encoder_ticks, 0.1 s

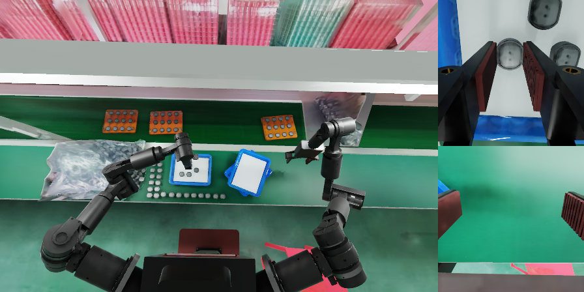R joints -70 61 127 -111 44 143 15, 440 -441 138, -1 0 -100, -2 -100 0, 86. L joints 23 90 -45 -68 -53 102 15, 450 102 24, 0 0 -100, -100 -4 0, 24. Camera 47 -41 1286, 38 -1 -93, 2 -100 2
1251,2739,3488,789,2549,3673,2221,86,2311,3067,1533,1271,1450,3203,2218,24

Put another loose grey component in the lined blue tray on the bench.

1251,2739,3488,789,2549,3673,2221,86,2313,3067,1534,1265,1455,3203,2215,35
